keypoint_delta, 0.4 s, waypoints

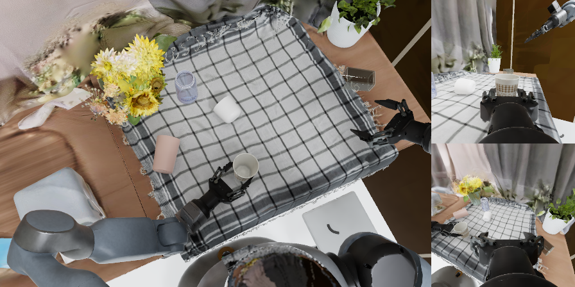R 375 915 366, -59 61 53, 67 0 74, 103. L 88 1111 275, 72 14 68, 69 -1 -72, 64. Camera 1184, 0 95 30, 100 0 0

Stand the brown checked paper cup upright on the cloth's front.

L501522507470498531526496471
